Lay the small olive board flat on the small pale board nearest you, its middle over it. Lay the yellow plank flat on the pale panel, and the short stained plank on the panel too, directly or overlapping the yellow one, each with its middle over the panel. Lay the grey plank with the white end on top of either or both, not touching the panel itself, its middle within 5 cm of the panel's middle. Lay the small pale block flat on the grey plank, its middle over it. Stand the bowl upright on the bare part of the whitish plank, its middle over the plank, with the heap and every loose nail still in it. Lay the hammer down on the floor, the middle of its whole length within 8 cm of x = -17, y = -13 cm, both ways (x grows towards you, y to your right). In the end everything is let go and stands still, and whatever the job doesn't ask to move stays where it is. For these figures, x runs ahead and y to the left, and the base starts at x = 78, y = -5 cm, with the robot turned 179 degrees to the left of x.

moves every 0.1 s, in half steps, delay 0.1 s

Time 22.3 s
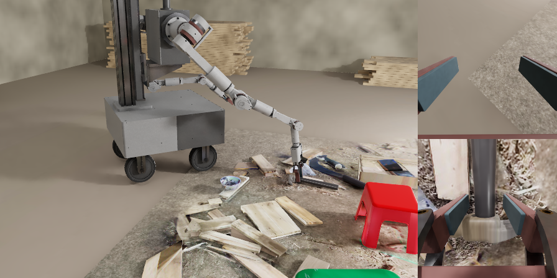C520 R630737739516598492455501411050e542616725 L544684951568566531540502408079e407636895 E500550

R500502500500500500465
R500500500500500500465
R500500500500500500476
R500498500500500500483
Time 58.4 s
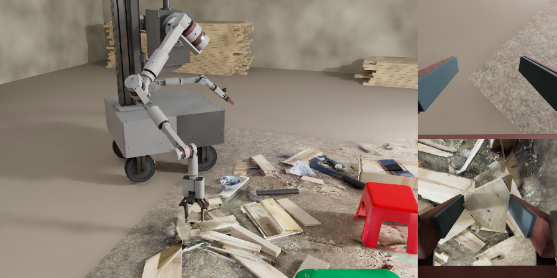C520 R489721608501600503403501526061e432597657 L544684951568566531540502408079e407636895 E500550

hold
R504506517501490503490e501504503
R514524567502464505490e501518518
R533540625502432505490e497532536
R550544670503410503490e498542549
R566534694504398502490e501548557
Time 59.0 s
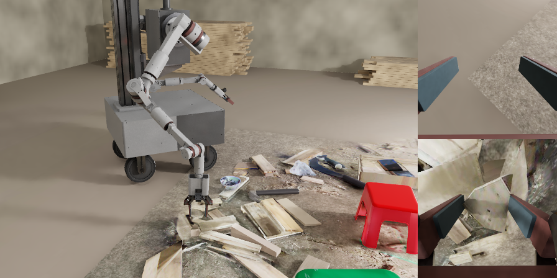C520 R494727627496600503401497488061e432601662 L544684951568566531540502408079e407636895 E500550

R577520699502396496490e505546559
R581504686500408491490e504540556
R570492650500428489490e504530545
R545490596501456492490e503518528
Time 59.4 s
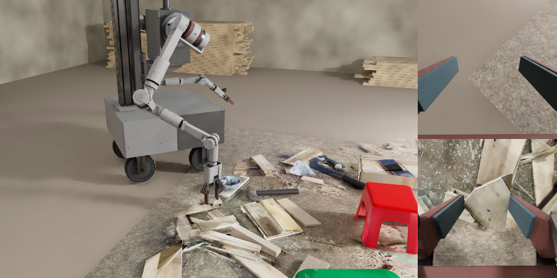C520 R509730666498600500434499425061e433610673 L544684951568566531540502408079e407636895 E500550

R516494538502486496490e502506512
R504498506
hold
hold
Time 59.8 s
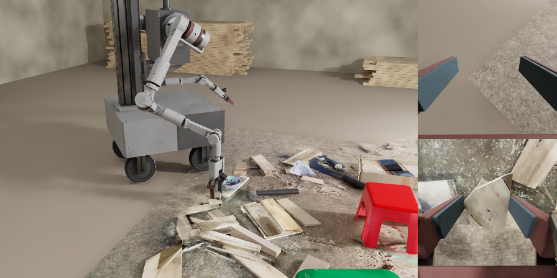C520 R514729674501600500445501417061e433612676 L544684951568566531540502408079e407636895 E500550

hold
R501512503
R502524505500502500490
R502526505
R502520505500502500490
R501514503
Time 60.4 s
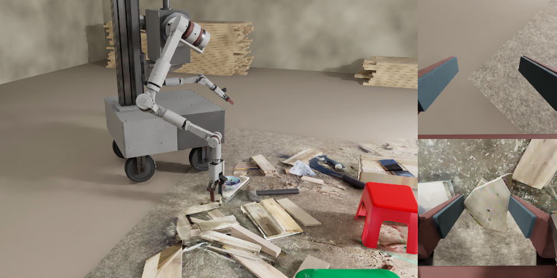C520 R514733675501600500444501417061e434613677 L544684951568566531540502408079e407636895 E500550

R502512501
R500506500500500500518
R500502500499500502518
R499500502499500502515
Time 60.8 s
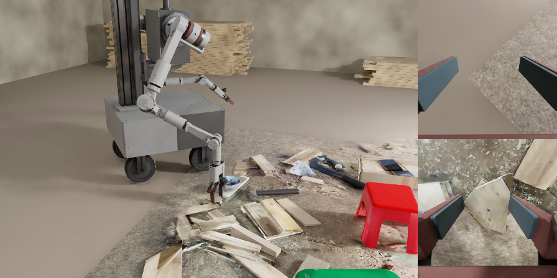C520 R514735675501600500443500418069e435614678 L544684951568566531540502408079e407636895 E500550

hold
hold
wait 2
R500488500
R500476500
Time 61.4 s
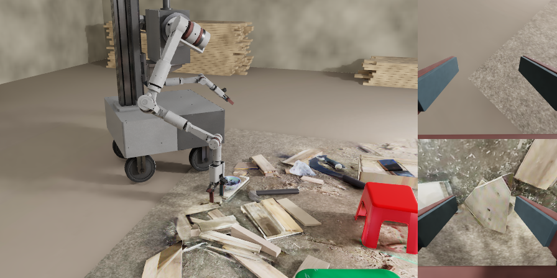C520 R514735675500600500443500418077e435614678 L544684951568566531540502408079e407636895 E500550

R501472498
R501472498
R500478500
R500484491498496499500
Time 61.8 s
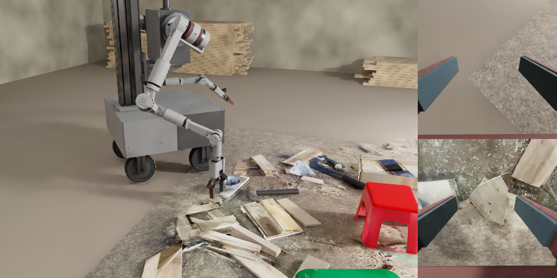C520 R514729676500600500444500417077e434613677 L544684951568566531540502408079e407636895 E500550

R500484480498492499500
R500484476498490499500
R500484476498490499500
R499482478499490502500
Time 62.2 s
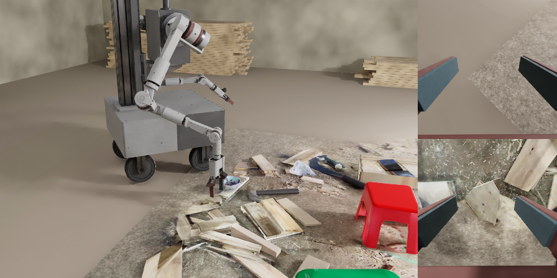C520 R514726672501600499448499414077e433610674 L544684951568566531540502408079e407636895 E500550

R501482477499490502500
R502484475498490499500
R499484478498492499500
R499490488
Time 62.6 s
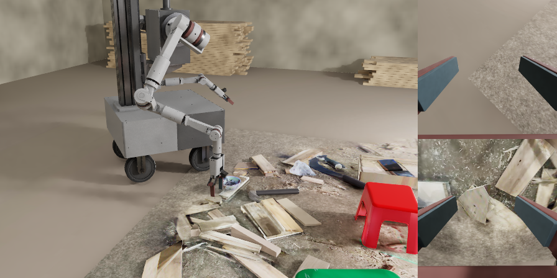C520 R514722667500600498454499411077e433608669 L544684951568566531540502408079e407636895 E500550

R500498496
hold
hold
R503504499500494500500e505496489
R508516491501476498500e517484462
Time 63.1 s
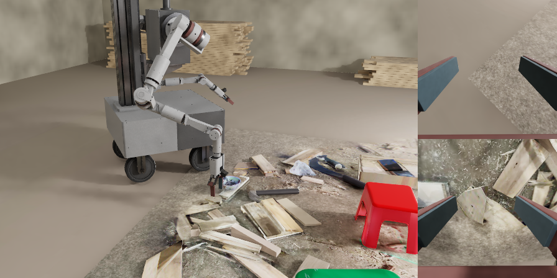C520 R514722666501600498456498410077e433606666 L544684951568566531540502408079e407636895 E500550

R512528473502458496500e532468427
R504534445501448498500e548450401
R494534414496442500500e561434389
R489528380488442501500e570422389
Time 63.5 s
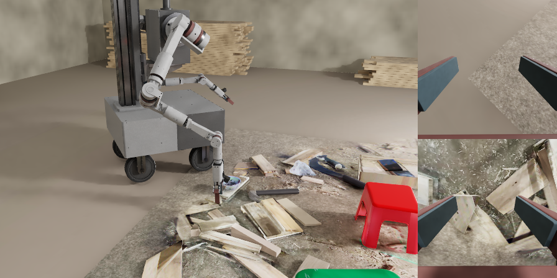C520 R516728658504600500488500401077e441598651 L544684951568566531540502408079e407636895 E500550

R488514353486448503500e574418401
R489498345483454504500e568420419
R495488361482466501500e557434440
R501488409488480501500e535458465
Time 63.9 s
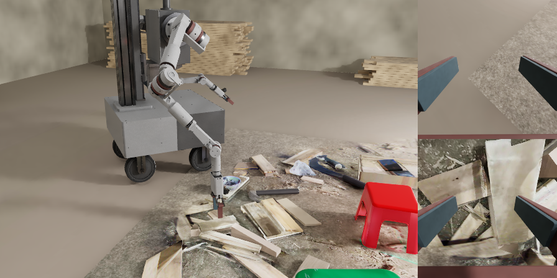C520 R515730629505599491525490404077e454583632 L544684951568566531540502408079e407636895 E500550

R498494464495492502500e515484487
R499498493
hold
hold
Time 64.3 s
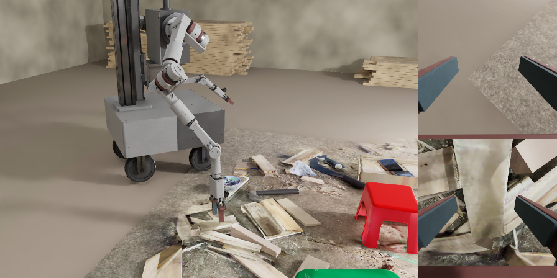C520 R515729620505599487531486406077e459579629 L544684951568566531540502408079e407636895 E500550

hold
R502512501
R503524503500498500500
R502526505500496500500
R503524503
R506514496504498502500
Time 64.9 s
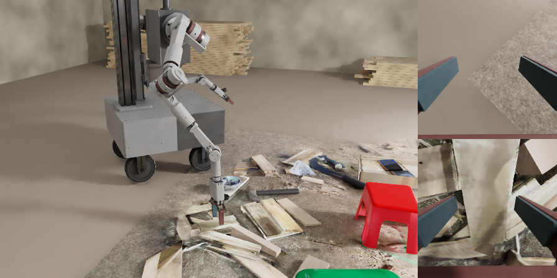C520 R515733621505599487533486406077e459582630 L544684951568566531540502408079e407636895 E500550

R507504488508500501500
R505500489510500502500
R502502495509500504500
R503504499509502504500
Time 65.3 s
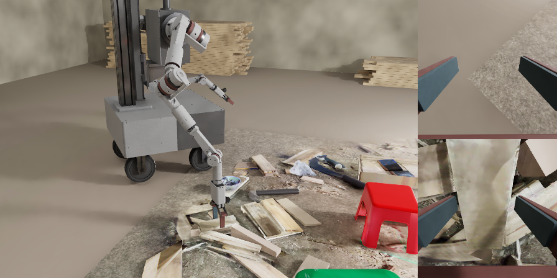C520 R516735620504600493534493406077e461584630 L544684951568566531540502408079e407636895 E500550

R502504501511500505500
R502502501505500502474
R503500499500502500474
R500500500500500500482
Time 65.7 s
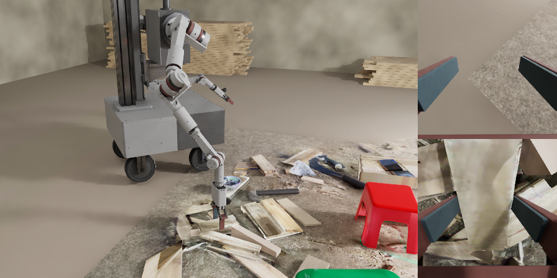C520 R515736620501600499533499406070e463585631 L544684951568566531540502408079e407636895 E500550

R500500500500500500483
R500500500500500500483
R500498500500500500483
R500486500
R500476500
R500472500
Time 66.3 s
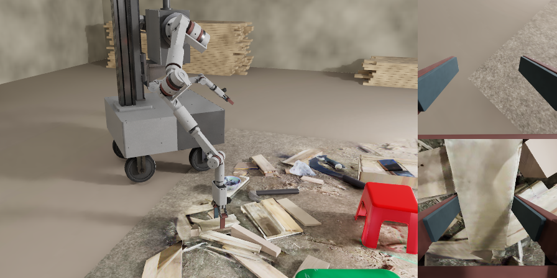C520 R516734620501600499533499406069e463584630 L544684951568566531540502408079e407636895 E500550

R498472499
R499472497
R499472497
R498480499
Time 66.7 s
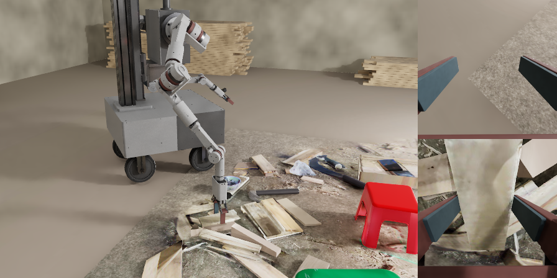C520 R516728620501600499534498406069e462578627 L544684951568566531540502408079e407636895 E500550

R507484503
R517484505
R524484506
R524482506
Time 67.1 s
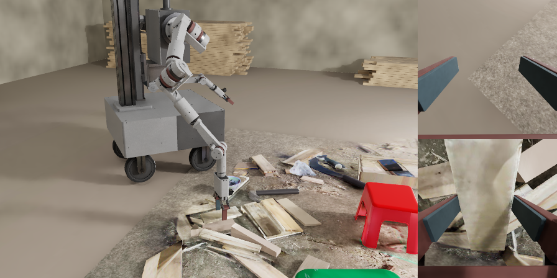C520 R518725621501600499533499406069e463575626 L544684951568566531540502408079e407636895 E500550

R521482507
R521482507
R522484505502500501490
R522484505
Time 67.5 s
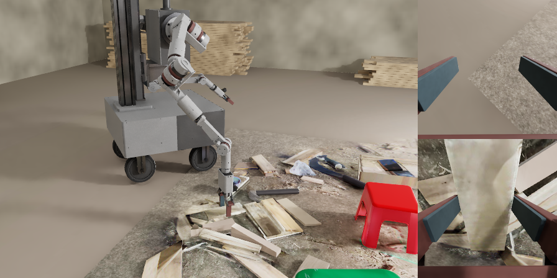C520 R523721622501600499533499406069e466573625 L544684951568566531540502408079e407636895 E500550

R514490504
R504498502
hold
hold
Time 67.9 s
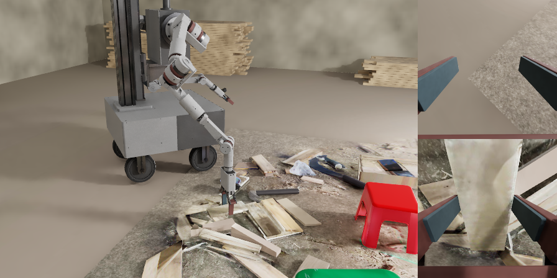C520 R525719623501600499533499406069e467573624 L544684951568566531540502408079e407636895 E500550

hold
R510502498e503508503
R542508494497498497490e508532512
R580514491496496494490e515562526
R609518495496498494490e525588542
R623522503496502494490e541604555
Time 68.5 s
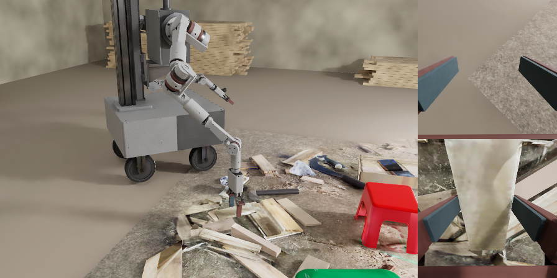C520 R536721621502600497535496407069e470582628 L544684951568566531540502408079e407636895 E500550

R627522518e558608567
R620522535501504498490e572604575
R608520552505506502490e582592582
R593516567510504507490e587576580
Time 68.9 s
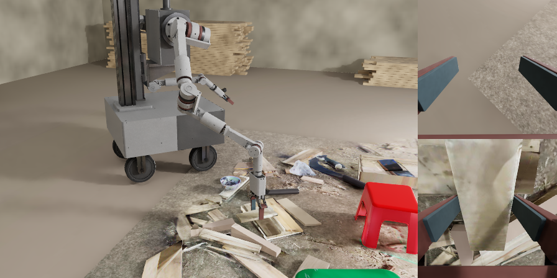C520 R560726624502600495534495406069e482603642 L544684951568566531540502408079e407636895 E500550

R578512576511504505490e580556572
R558508567511502505490e562538558
R533502545507500503490e541520535
R517500521e514506513
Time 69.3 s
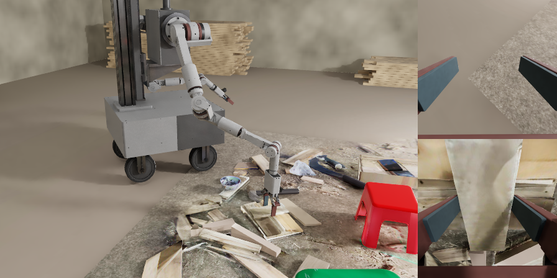C520 R574729637497600502532503405069e497615656 L544684951568566531540502408079e407636895 E500550

R505500504
hold
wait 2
R502512501500502500490
R504524502
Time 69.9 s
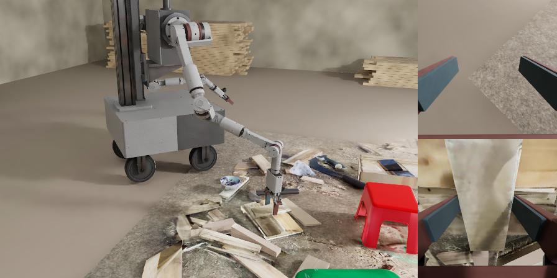C520 R575729639497600503532503405069e499616657 L544684951568566531540502408079e407636895 E500550

R505526502500502500490
R504518502
R502512501
R500510500
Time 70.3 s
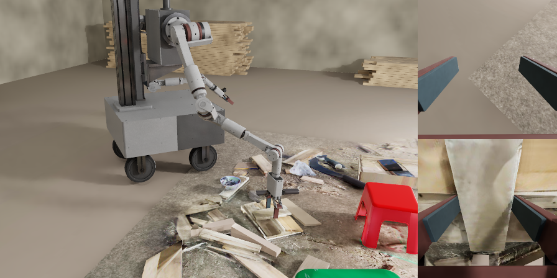C520 R576733639497600503531503405069e502616659 L544684951568566531540502408079e407636895 E500550

R500506500500502500514
R502502501500502500510
R500500500500500500509
hold
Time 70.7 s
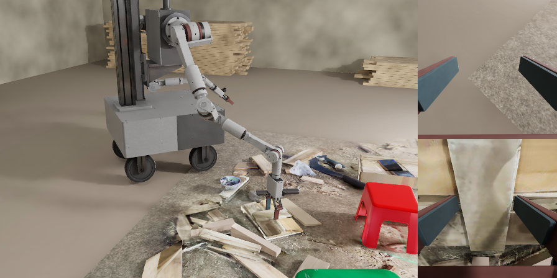C520 R576735639497600503530503405076e503616660 L544684951568566531540502408079e407636895 E500550

hold
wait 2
R500488500
R500476500
R500472500
